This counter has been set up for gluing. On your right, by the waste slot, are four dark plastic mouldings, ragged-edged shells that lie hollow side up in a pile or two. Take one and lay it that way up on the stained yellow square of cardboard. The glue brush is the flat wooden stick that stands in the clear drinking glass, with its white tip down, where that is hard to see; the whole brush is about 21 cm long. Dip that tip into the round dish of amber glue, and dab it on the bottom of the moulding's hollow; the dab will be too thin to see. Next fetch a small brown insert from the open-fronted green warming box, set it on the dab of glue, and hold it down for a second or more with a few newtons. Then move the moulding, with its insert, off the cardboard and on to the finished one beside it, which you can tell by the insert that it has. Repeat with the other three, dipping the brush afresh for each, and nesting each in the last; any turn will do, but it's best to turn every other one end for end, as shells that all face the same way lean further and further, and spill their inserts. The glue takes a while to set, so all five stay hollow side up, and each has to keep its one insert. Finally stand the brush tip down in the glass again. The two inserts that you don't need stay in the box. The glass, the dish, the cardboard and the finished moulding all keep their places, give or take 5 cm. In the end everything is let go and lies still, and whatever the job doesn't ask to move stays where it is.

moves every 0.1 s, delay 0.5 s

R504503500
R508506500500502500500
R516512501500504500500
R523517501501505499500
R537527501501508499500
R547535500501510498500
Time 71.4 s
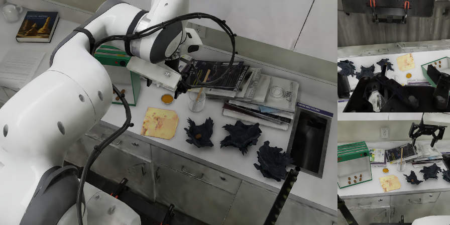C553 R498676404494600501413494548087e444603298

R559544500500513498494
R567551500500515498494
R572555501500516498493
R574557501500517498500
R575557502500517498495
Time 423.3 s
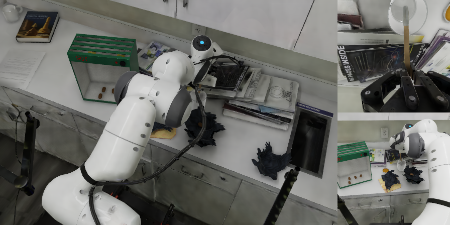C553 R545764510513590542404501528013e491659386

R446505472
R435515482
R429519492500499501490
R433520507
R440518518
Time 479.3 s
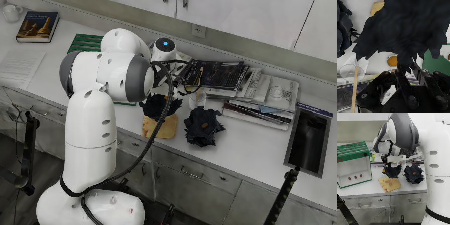C553 R494764479495598522403490522031e466630379

R498498503500503502490
R497499501500503502490
R496499500500503502490
R497500500
hold
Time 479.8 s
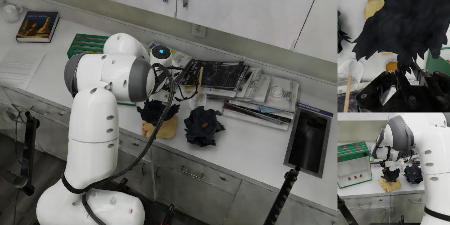C553 R493773480496598521403491523031e466635383

hold
hold
hold
hold
R500507499
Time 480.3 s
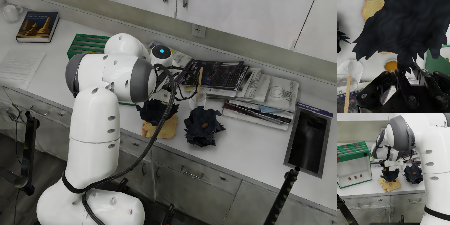C553 R492772480495598521404490525031e467635383

R500515499
R500528499
R501539500500499499490
R502545502
R502548504500499498490
R502541505
R503534506
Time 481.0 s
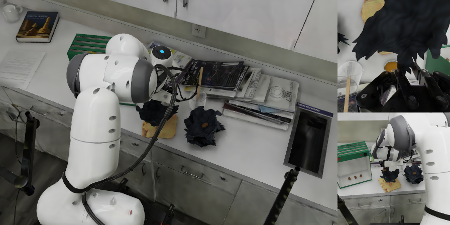C553 R492774480495598521404489526031e468637384

R503526506
R503520506
R503513505
R502508504
R502504503
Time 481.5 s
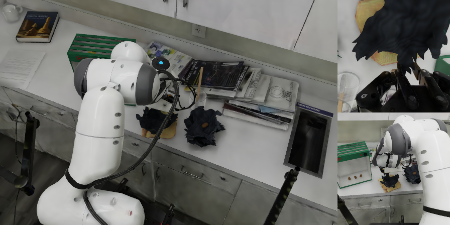C553 R491788479495598519404490526031e469645388

R502502503
R502502502501499499517
R502502501501499499517
R501503501501499500517
R501503500501499500511
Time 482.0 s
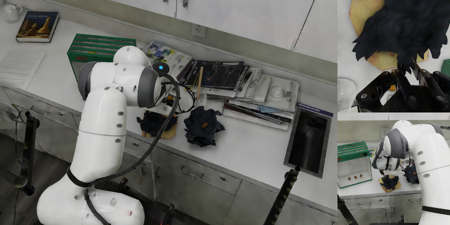C553 R492794480496598519404491526031e470650391

R501502500
hold
hold
hold
hold
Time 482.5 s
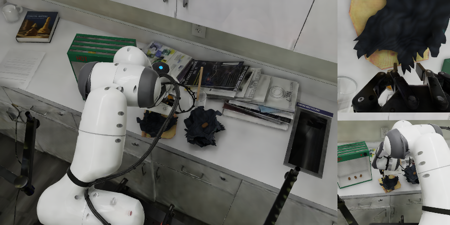C553 R492794480496598520404491526047e470650391

hold
hold
hold
hold
hold
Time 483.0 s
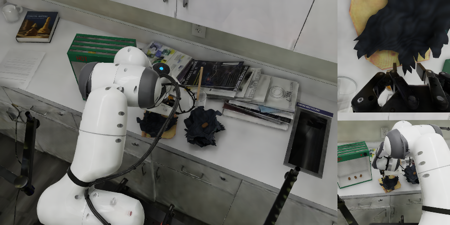C553 R492795480496598521404491525048e470651391

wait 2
R500491498
R500482496
R504469495
R509457493
R521453495501499498500
R531453496501498497500
R545455501502498496495
R555456506503497496495
R563456512504497496493
R568455518504496495500
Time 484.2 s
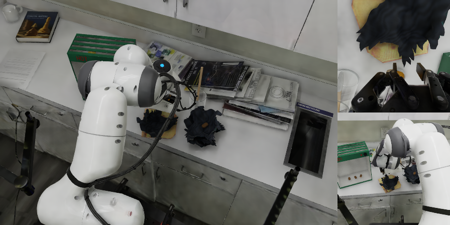C553 R494789483497597524404491526048e470648389

R566456521504496495495
R562459523504496495500
R551469521504497496500
R543479521503497496500
R529499521501497498500
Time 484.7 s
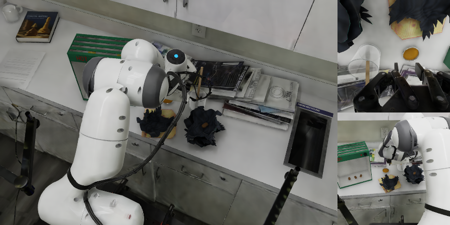C553 R514773488503595532403495524041e475642385

R520516522500497499500
R510525519
R505528516
R502520511498498500500
R500511508
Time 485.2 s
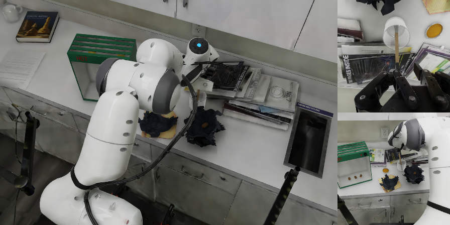C553 R537758495508591540402499522037e483643383

R500504505
R499500503
R499500501497498500500
R498501500497498500500
R499502500
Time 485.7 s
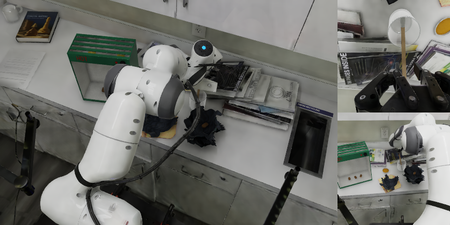C553 R541765500508591541402499521037e486651386

R500502499
R500502499
hold
hold
hold
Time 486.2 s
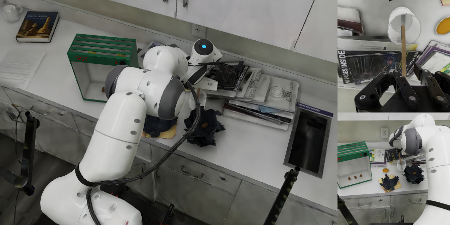C553 R541765501507591541402500519037e486653386

hold
hold
R501507503
R502515505500501500500
R503522508
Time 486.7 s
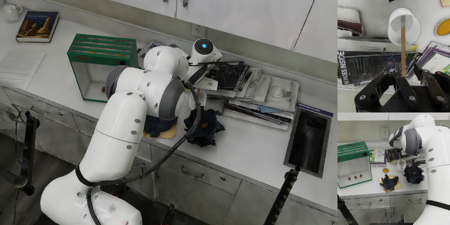C553 R541766501507592540402500519037e486653386

R504526510
R504525512
R504522512
R503514510
R502507508
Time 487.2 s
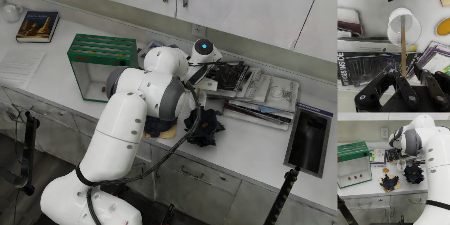C553 R541767502507592539402499520037e487655387

R501502505
R501499504
R500499502
hold
R500501500500500499463
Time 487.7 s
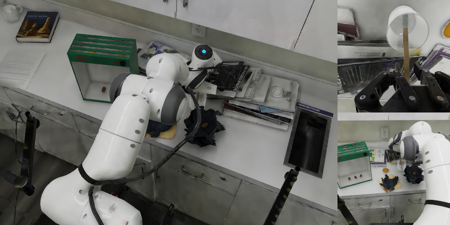C553 R542776504507592539402499520037e488663389

R500501500500500499463
R500501500500501499466
R500500500500501499475
R500500501500500500485
R500500501500500500488
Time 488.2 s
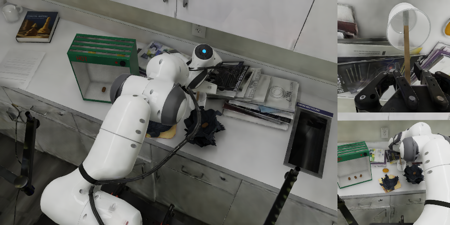C553 R542776505507592540402499520036e488664389

R500500500500500500488
R500500500500500500488
hold
hold
hold
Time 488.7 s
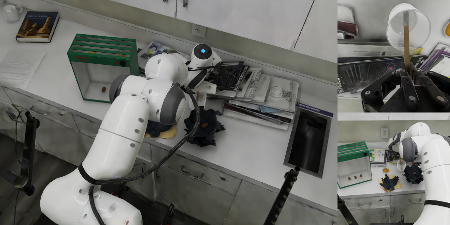C553 R542776505508592539402500520012e487664390

hold
R501491502
R501481505
R501468506501500500490
R500457506
R499442501503500500490
R498432497505500500490
R495432491506500500490
R491437485506499500490
R481455479505499501490
R472471475503499501490
R457491472
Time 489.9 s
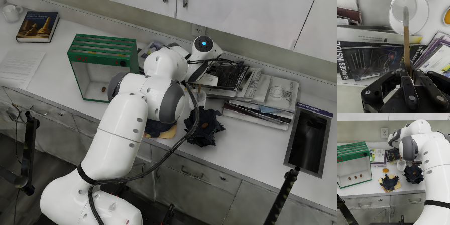C553 R544764510510590543402501521012e486660389

R446504470
R434514480
R428519490
R430519505500499501490
R437518516
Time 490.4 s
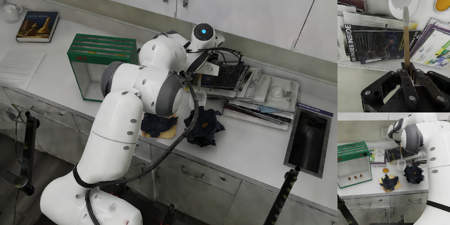C553 R542746510512587548402501522012e484647385

R454518528
R469520537
R485528535
R494537530
R501536519
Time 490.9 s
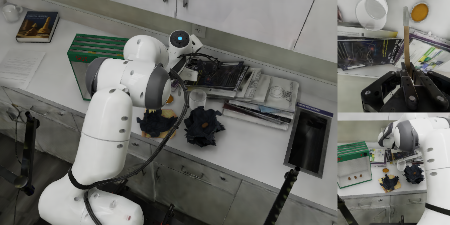C553 R521753509510587548402500520012e476643385

R504531512
R504518508
R503507506
R503500505
R503497503
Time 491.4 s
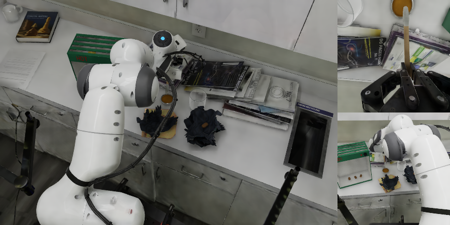C553 R506762519509587548402500520012e468653392

R502497501
R502499500
hold
hold
hold
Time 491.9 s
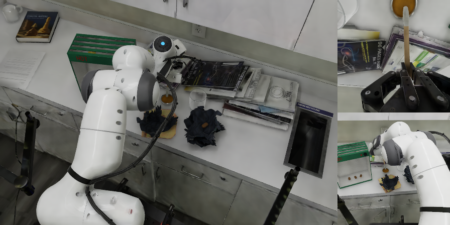C553 R507769521510587548402500520012e469660394

hold
hold
hold
hold
R499506501
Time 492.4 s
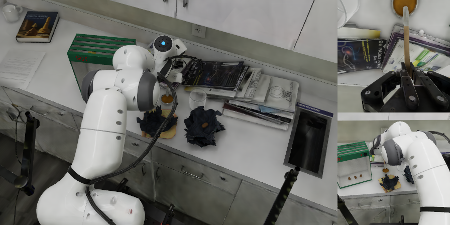C553 R507768522510587549402500520012e469661394

R499511502
R500515503
R501516503
R501515504
R501514504
R501513504
R501513504
R501513502
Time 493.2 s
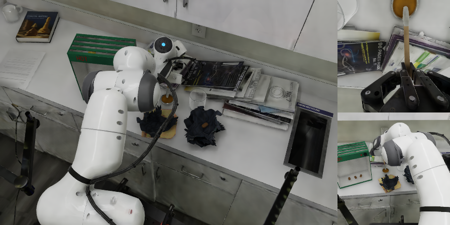C553 R507771521510587548402500520012e469662395

R501512501
R501511500
R500510499
R500501498
R500492498
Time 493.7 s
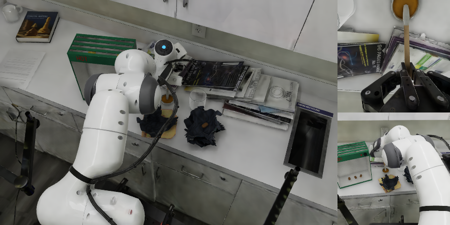C553 R507774522510587548402500520012e469665396

R500477497
R499462496
R496455486
R492453473
R485457452
R478460436
R471462419
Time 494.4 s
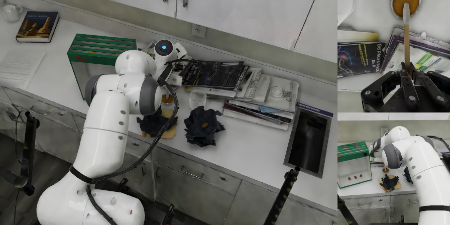C553 R507774523510587549402500520012e470665395

R466463406
R466466404498498500490
R468469405
R475478418
R482487430
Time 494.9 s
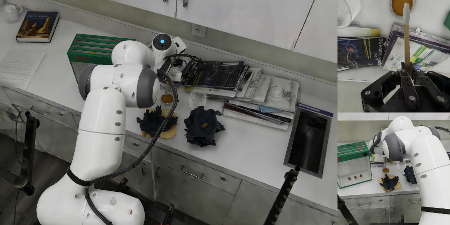C553 R505761517510586550402499521012e469651391

R490503449
R496515464
R501526477
R504532486
R505530492
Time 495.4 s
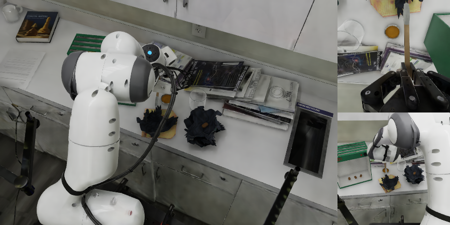C553 R494754493509586550402498520012e467631380

R505525495
R505513499
R506503502
R506497503
R506495503
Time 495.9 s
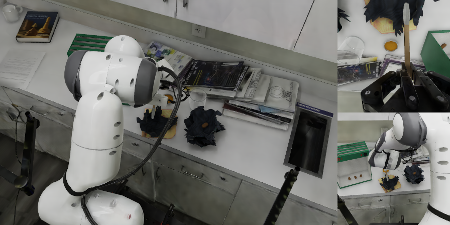C553 R490762483508587548402498520012e469630378

R506495501
R506496500
R505497500
R503498499
R501498499
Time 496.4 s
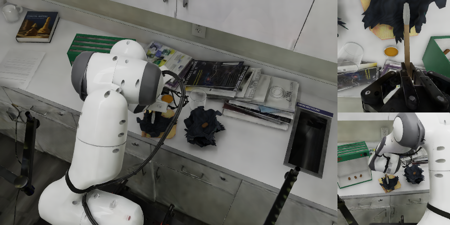C553 R490768482508587548402498520012e471634381

hold
hold
hold
hold
hold
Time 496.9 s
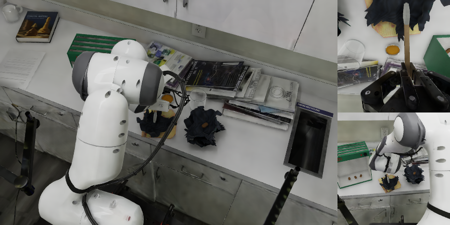C553 R492768483509587549402500519012e472634381

R500505503
R501511506
R501516507
R501520508
R501522507
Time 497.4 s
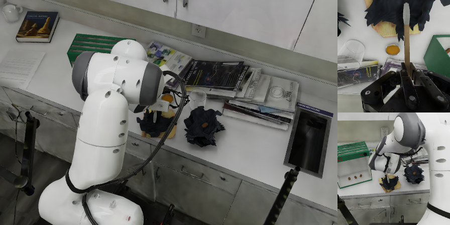C553 R492768483509587549402499520012e472634381

R501522507
R501521506
R501520506
R501515506
R501513504
R501512503
R501511502
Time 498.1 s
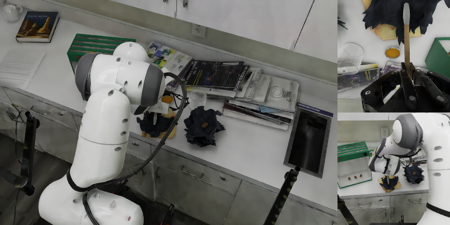C553 R492773483509587548402499520012e472637383

R501502502
R501493502
R500476501
R500460501
R503450501
